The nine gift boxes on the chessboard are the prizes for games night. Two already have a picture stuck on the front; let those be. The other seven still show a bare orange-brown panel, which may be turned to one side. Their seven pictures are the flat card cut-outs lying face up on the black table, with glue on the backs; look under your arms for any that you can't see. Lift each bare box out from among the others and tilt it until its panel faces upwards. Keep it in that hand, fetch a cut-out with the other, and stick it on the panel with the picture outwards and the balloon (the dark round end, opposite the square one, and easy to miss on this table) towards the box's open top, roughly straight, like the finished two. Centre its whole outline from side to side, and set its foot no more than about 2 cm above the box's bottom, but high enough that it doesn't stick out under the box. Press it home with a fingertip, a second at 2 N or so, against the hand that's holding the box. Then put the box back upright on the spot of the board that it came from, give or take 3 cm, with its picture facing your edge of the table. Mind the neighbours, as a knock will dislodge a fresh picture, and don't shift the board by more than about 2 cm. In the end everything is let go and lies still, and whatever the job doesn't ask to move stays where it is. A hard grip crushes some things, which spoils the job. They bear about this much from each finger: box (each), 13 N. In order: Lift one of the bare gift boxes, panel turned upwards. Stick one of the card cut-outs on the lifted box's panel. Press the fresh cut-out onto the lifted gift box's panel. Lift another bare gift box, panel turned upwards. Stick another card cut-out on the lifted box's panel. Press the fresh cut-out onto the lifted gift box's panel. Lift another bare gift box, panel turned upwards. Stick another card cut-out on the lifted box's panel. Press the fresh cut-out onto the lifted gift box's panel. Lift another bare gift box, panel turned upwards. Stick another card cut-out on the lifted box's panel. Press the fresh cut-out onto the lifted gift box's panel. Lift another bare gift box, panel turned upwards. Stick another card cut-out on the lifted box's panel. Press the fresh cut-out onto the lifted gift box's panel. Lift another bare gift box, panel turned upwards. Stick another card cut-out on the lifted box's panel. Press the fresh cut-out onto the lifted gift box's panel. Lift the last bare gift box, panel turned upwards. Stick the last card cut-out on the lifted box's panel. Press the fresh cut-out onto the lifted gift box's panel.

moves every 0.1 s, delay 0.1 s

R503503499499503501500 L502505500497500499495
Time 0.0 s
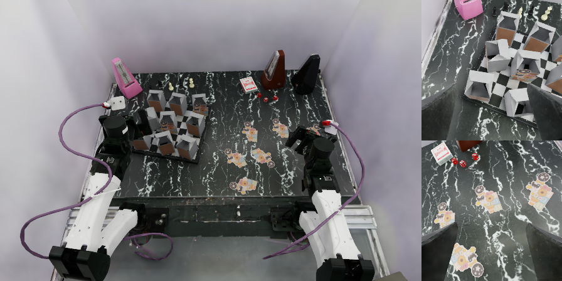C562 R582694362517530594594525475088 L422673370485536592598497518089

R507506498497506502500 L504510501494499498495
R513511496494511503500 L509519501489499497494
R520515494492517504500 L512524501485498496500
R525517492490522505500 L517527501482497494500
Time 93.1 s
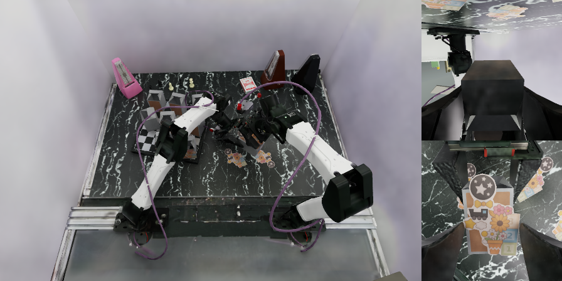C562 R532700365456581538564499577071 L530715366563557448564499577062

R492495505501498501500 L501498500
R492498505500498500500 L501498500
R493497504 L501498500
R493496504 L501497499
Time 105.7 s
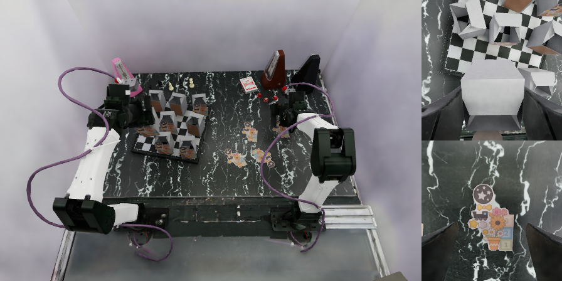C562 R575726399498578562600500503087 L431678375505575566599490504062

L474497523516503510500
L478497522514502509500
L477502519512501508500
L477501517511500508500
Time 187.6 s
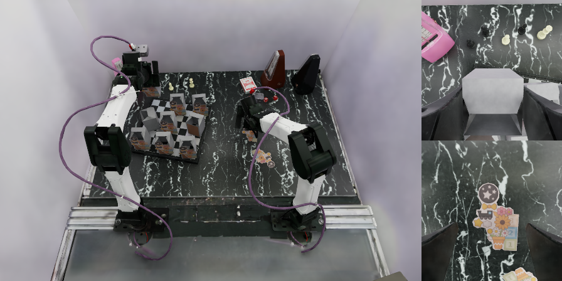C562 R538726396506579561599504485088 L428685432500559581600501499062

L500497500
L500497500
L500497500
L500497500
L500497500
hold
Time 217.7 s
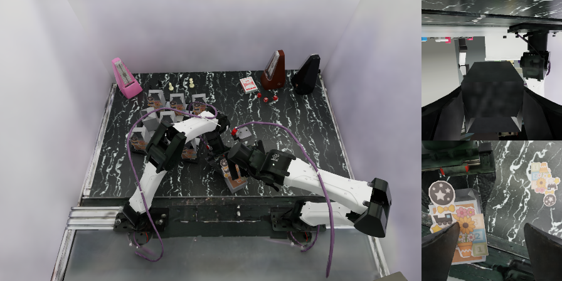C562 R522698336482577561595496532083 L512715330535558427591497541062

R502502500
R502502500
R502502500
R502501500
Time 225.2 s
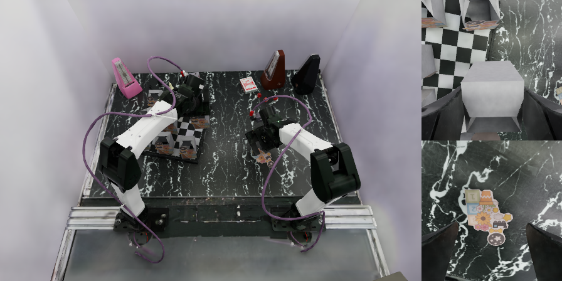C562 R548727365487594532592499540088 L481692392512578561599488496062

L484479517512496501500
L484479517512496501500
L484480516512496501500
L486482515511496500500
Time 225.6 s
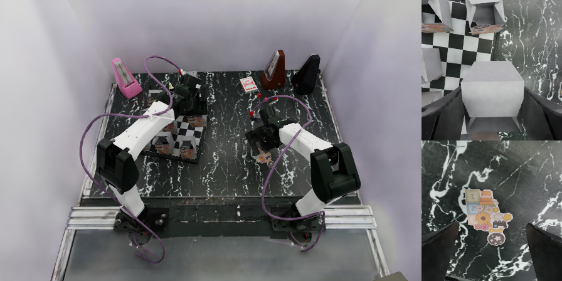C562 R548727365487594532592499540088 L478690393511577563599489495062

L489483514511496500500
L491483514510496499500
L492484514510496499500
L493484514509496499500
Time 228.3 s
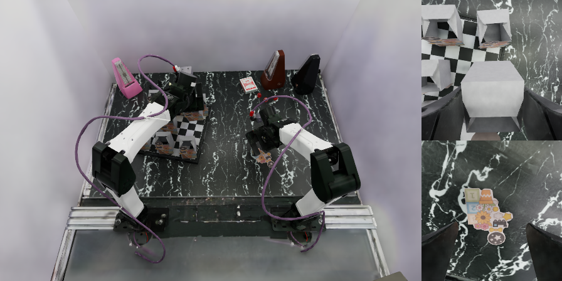C562 R549727365487594532592499540088 L475685397509570571599490498062

hold
L502510501498501501500
L503521502496501503500
L504535503493501505500
L504545504490500506500
L503539503492500505500
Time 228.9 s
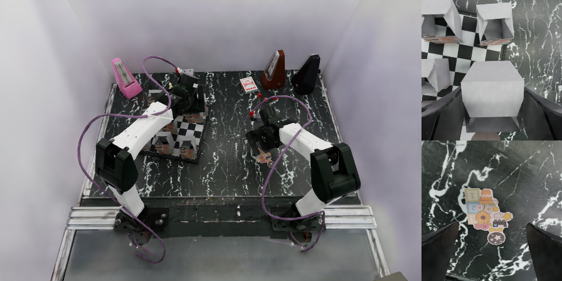C562 R549727365487594532592499540088 L475692398507574567600492498062

L502536503493500505500
L502529501494500504500
L502525501495500503500
L502524501495500503500
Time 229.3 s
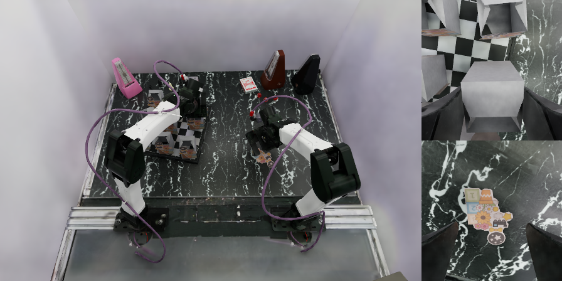C562 R549727365487594532592499540088 L476704398503580560600498499062

L501520501496500503500
L502516500497501502500
L502512500498501502500
L502506500
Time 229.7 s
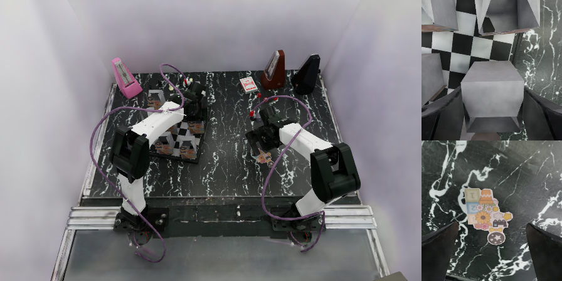C562 R549727365487594532592499540088 L476711398500583556600501499062

L502506500499501501500
L501507500
L501509500498500501500
L502508500
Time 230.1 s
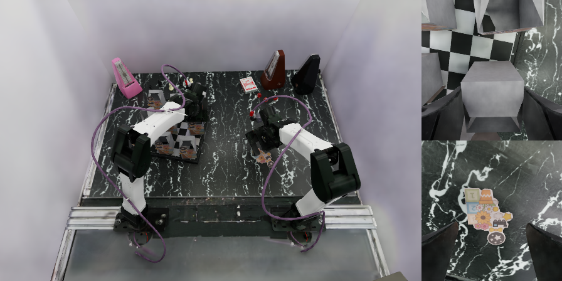C562 R549727365487594532592499540088 L476713398500584555600501499062

L502508500
L502506500499501501500
L502503501
L502503501
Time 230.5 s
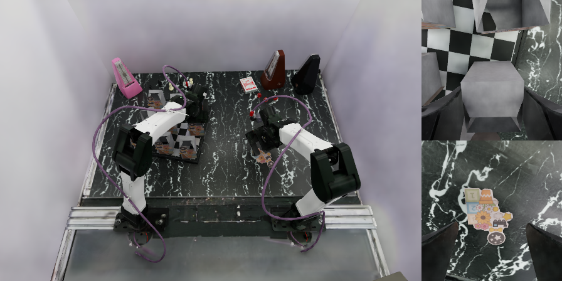C562 R549727365487594532592499540088 L476715398499585553600502499062

L502503501
L502503501
L502503501
L502502501
L501502501
L501502501
L501502501
L501502500
L500502500
L499502499
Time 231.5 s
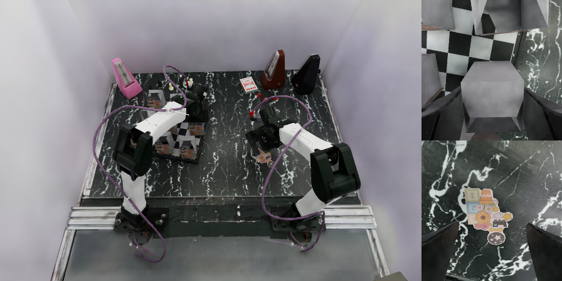C562 R549727365487594532592499540088 L476715398499585553600502499062

L499502499
L499502499500500501519
L499502499500500501519
L499501499500500501515
L499494500
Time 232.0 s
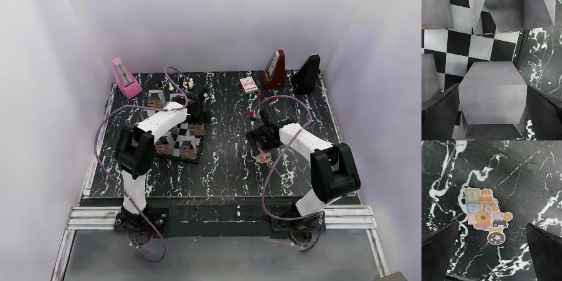C562 R549727365487594532592499540088 L476718398498586552600503499080

L499491500
L499491500
L499491500
L499490500
L499490500
L499484500504500498500
L499479501505500498500
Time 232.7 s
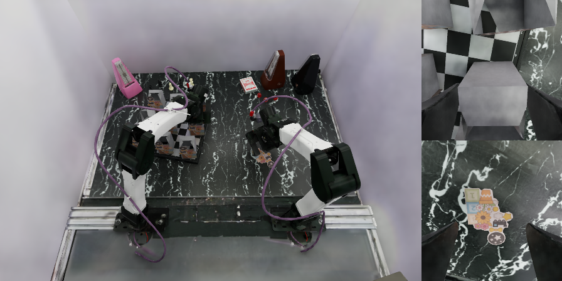C562 R549727365487594532592499540088 L476718398498586552600503499080

L499468500507500496500
L500459502509500495500
L499450501511500494500
L499445499512500493500
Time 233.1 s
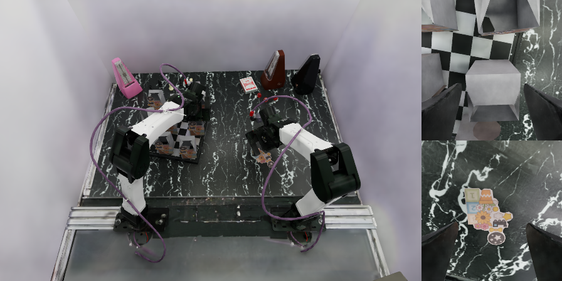C562 R549727365487594532592499540088 L476709398501582557600500498080

L500456498509504494500
L501470498505509496500
L498485500500516497500
L496494502498522498500
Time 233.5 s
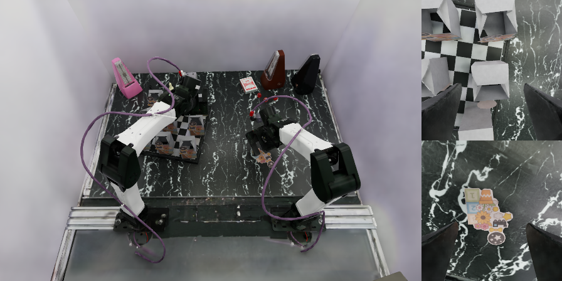C562 R549727365487594532592499540088 L476695397508576565600494494080

L485495505497526499500
L479493506499528500500
L475490505500530500500
L474489503501532500500
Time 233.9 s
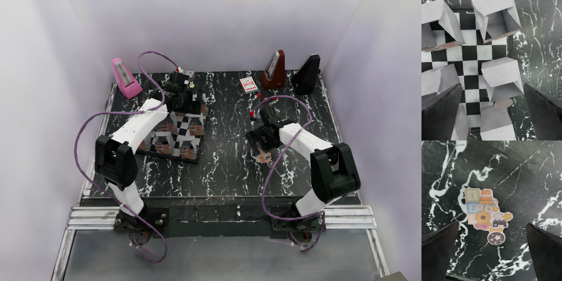C562 R549727365487594532592499540088 L470695399520578560597495475080

L473489502502533500500
L472489503503533500500
L472487503505533499500
L472487504506534498500
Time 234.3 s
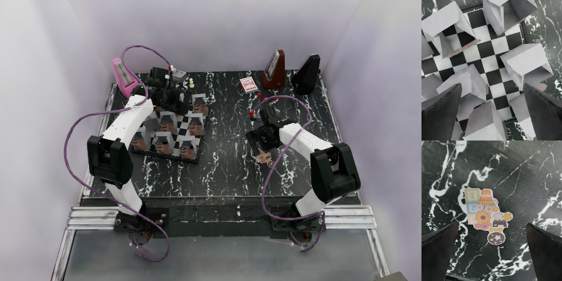C562 R549727365487594532592499540088 L459695401532579552587497451080

L472491503506534497500
L472496502506534497500
L473504501505534497500
L474510499505534497500
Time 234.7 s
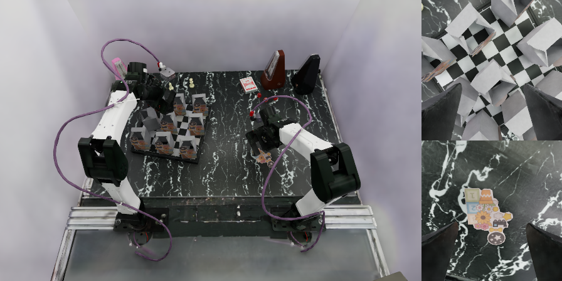C562 R549727365487594532592499540088 L447690402544576548571502430080

L476513499505532497500
L479512499506528497500
L484509500506525497500
L494506499504518496500
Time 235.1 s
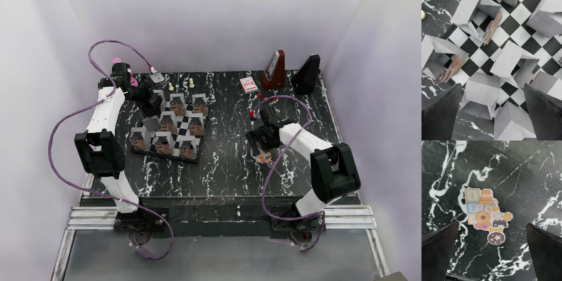C562 R549727365487594532592499540088 L438693403552575540554507416080

L496505500504515496500
L497506500503512495500
L495507501502511495500
L494509502501509495500
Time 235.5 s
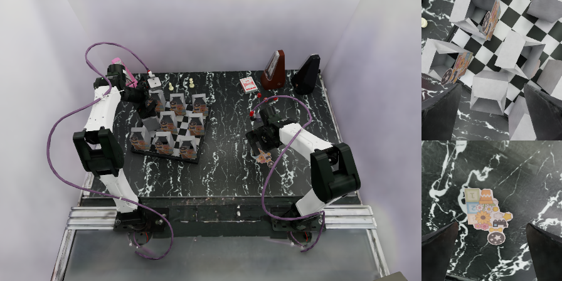C562 R549727365487594532592499540088 L434695403557574537540514409080

L496508502501508495500
L497507501501508495500
L497506500501508495500
L497507500500507494500
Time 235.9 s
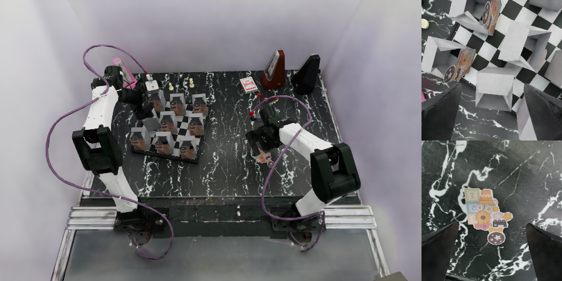C562 R549727365487594532592499540088 L431696403557574535534518408080

L499506500499505494500
L501504501498504493500
L504502501498503493500
L504502501498502493500
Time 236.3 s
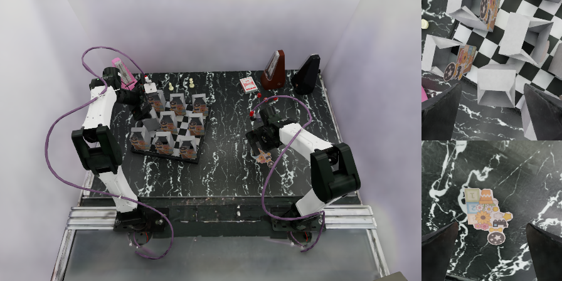C562 R549727365487594532592499540088 L429698403558574534529520407080

L504503500497501493500
L504503500497501493500
L503503500497501493500
L503501500498500495500
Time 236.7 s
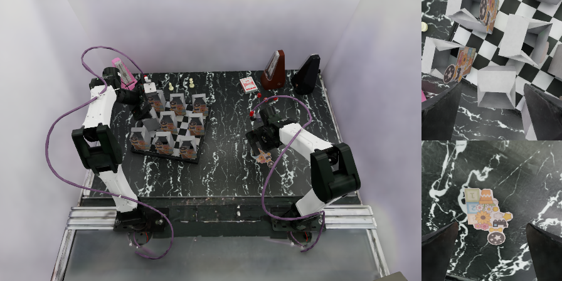C562 R549727365487594532592499540088 L430698403560573533529519406080

L503499499499500497500
L503497499
L502497500
L501498500
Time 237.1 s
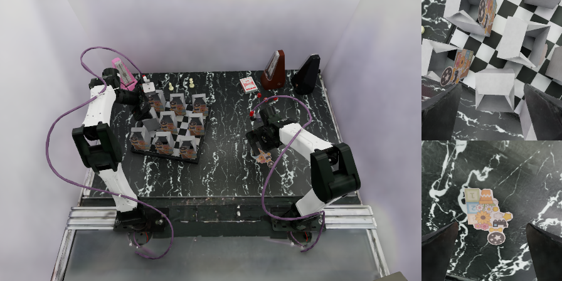C562 R549727365487594532592499540088 L430699403563571531529516406080

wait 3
R500504499499500499500 L499504501499500500500
R500509498497500499500 L498508503498500500500
R500514497495500498500 L498518503495500499500
R501519495493500498500 L498529503493500499500
R501518495494500498500 L499528501493500499500
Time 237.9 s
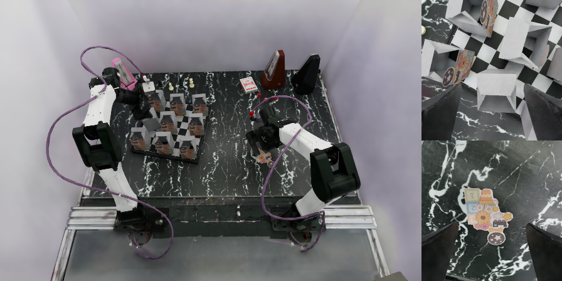C562 R549728364487594531592500540088 L430699404563571531529515405080

R501517495494500498500 L499529499492500499500
R501515496495500498500 L499525499493500499500
R501516496494500498500 L499525499493500499500
R501517495494500498500 L499525498493500499495
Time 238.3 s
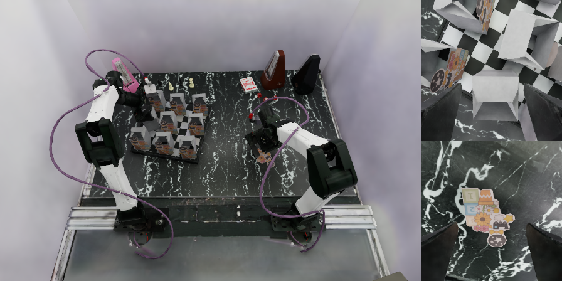C562 R549731364488595527592500540088 L430705404564572527529510405080

R501515495495500498500 L499521498494500499495
R500513496496500498500 L499517498496500499495
R501513495495499498500 L499514498496500500500
R501514493495500498500 L499514498497500500500
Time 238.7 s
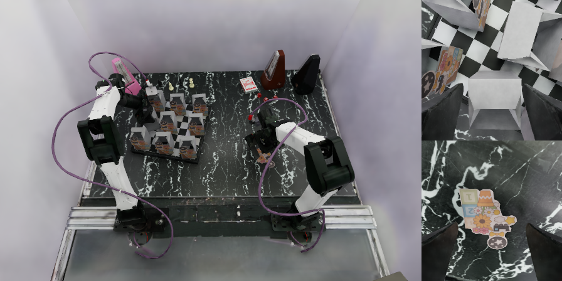C562 R549734363489596524592500540088 L430710404565573524529505404076

R502515492494500498500 L499514498496500500500
R502514491494500498500 L499514498496500500500
R502513492495500498500 L499513498496500500500
R502511492495499498500 L499511498
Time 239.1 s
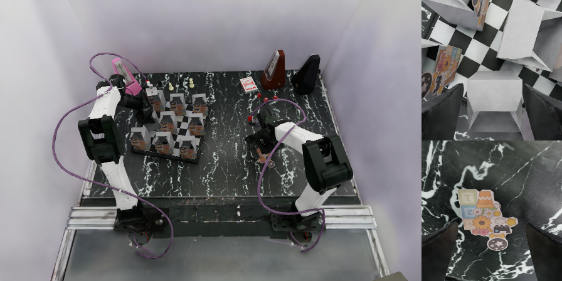C562 R550735362490597522592500540088 L430712404565573522529504404075

R501510493496499499500 L499508498
R501510493496500499500 L499507499
R501509493496500499500 L499507499
R502510493496500498500 L499507499
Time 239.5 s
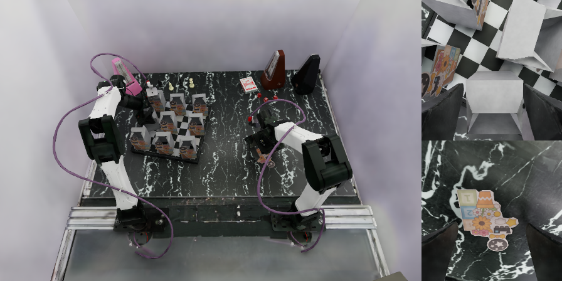C562 R550736362490597521592501540088 L430713404565573522529503404075

R502509494497500498500 L499506499
R501506494 L499503499
R501506494 L499502499
R501506494
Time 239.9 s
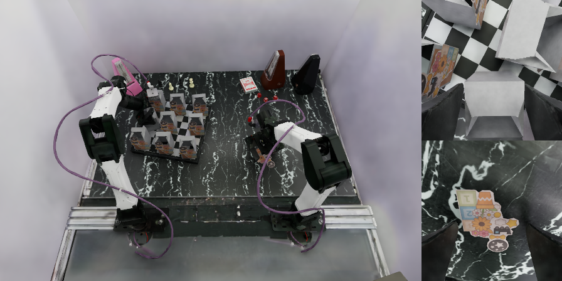C562 R550736362491597520592501540088 L430714404565573521529501404075

R502506495
R502506495
R502506495
R502506494
R502506494
R502506494
R502506494
R502506494
R501506494
R502506494
R502507494
R502506495
R502507494
R502506495
R502506494 L500499500501500500495
R502506494498500498500 L500499500501500500495
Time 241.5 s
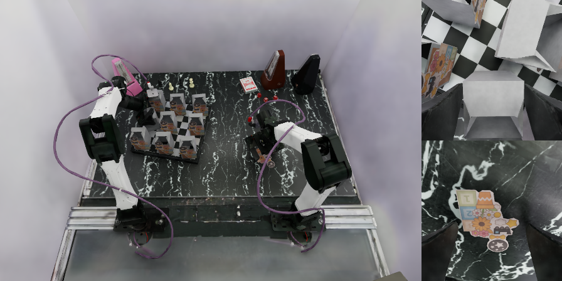C562 R550736362491597520592501540088 L430715404565573521529501404074

R501506494498500498495 L500499501501500500493
R502506494498500498495 L499497502501500500493
R502506495498500498495 L499496502502500500493
R502506495498500499493 L499496502502500500493
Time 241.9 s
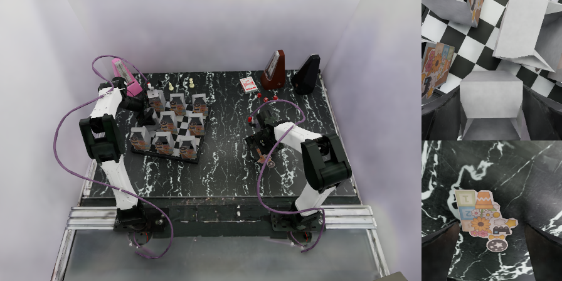C562 R550737362491597521592500539084 L430715403565573520529500404065

R502506495498500499495 L500496502501500500494
R501506495497500499493 L500496502
R501506495497500499493 L500496502
R501506495497500499495 L500496502
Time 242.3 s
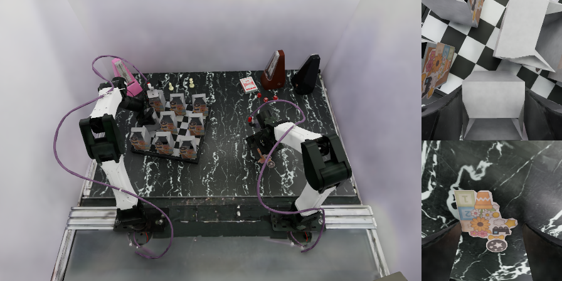C562 R550737362491597521592500539079 L430715403565573520529500404062

R501506495497500499493 L499496502501500500507
R501506495497500499493 L499496502
R501506495497500499495 L500497502
R501506495497500499493 L500498502
